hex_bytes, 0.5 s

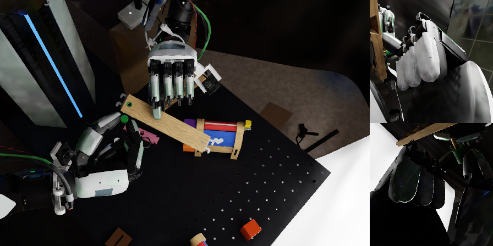R -111 643 290, 47 -47 75, -86 -43 27, 11, tips 38 90 68, 39 53 72, 23 75 4, 40 72 -8, 55 70 -19. L -55 689 323, -46 36 -81, 10 -89 -45, 9, tips 19 -89 78, 18 -52 80, 14 -73 18, 31 -73 7, 48 -74 -3. Camera 913, 0 91 41, 100 0 0

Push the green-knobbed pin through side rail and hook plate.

8238078EC84B6AE8D9FB0800800800800800800800800800800800800800800800800800800800800800FFF800800800800800800800800800800800800800800800
